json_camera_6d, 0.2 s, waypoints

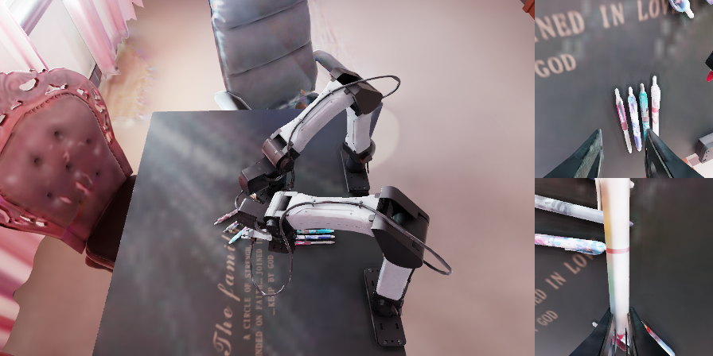R 20 88 1007, -2 63 77, 61 -61 51, 12. L 51 165 932, 13 30 94, 13 -95 29, 35. Camera 948, 0 -57 -82
{"right": {"position": [0.020, 0.088, 1.007], "rotation": [-0.792, -0.481, 0.375, 0.610, -0.605, 0.512], "gripper": 0.012}, "left": {"position": [0.051, 0.165, 0.932], "rotation": [-0.984, -0.084, 0.159, 0.128, -0.949, 0.288], "gripper": 0.035}}

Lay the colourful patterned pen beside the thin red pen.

{"right": {"position": [0.040, 0.078, 0.999], "rotation": [-0.844, -0.406, 0.350, 0.524, -0.487, 0.699], "gripper": 0.006}, "left": {"position": [0.011, 0.110, 0.958], "rotation": [-0.919, -0.258, 0.299, 0.238, -0.966, -0.102], "gripper": 0.036}}
